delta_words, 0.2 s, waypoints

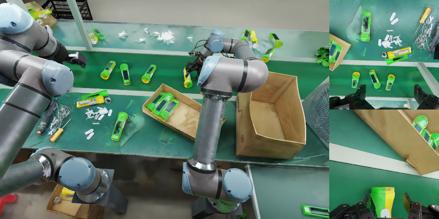R 182 870 855, -43 86 -29, -90 -44 1, 64. L -368 516 573, 2 89 46, -100 0 4, 88. Camera 936, 1 82 57, 100 -1 0

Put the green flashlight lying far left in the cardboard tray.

R right 4 up 1 tipleft 4 close 1
